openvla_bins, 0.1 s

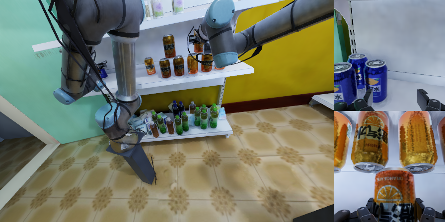R 184 -389 621, 8 -32 95, -99 12 12, 67. L -493 -315 819, -12 -31 94, 97 -24 4, 74. Camera 997, -17 -77 -61

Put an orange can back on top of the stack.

128 128 128 128 128 128 77 128 128 128 128 128 128 215
